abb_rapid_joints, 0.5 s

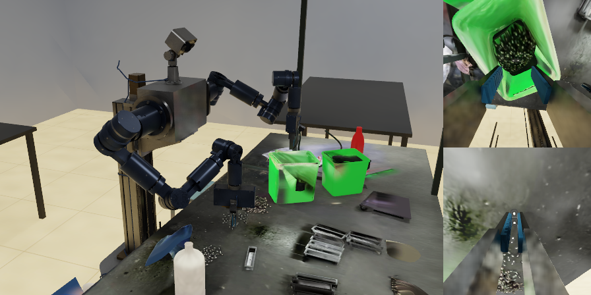R joints 132 -108 35 81 29 -117 -38, 398 -127 43, -1 0 -100, -97 -26 1, 8. L joints -153 -84 141 -92 -59 123 -74, 519 271 262, 1 0 -100, 12 -99 1, 41. Torso joints 529. Base. Camera 941 -1519 911, -37 86 -34, 92 39 0
T_ROB_R: MoveAbsJ [132.3,-107.6,34.7,81.1,29.0,-116.8,-37.9], vmax, fine, tool0;
T_ROB_R: g_MoveTo 8.3;
T_ROB_L: MoveAbsJ [-153.4,-84.4,140.6,-91.8,-58.8,122.8,-74.0], vmax, fine, tool0;
T_ROB_L: g_MoveTo 40.8;
Set_torso [529.0];
Set_base [0.0,0.0,0.0];

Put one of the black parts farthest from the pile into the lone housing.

T_ROB_R: MoveAbsJ [134.0,-106.6,41.0,77.9,26.0,-116.7,-45.4], vmax, fine, tool0;
T_ROB_R: g_MoveTo 2.7;
T_ROB_L: g_MoveTo 39.9;
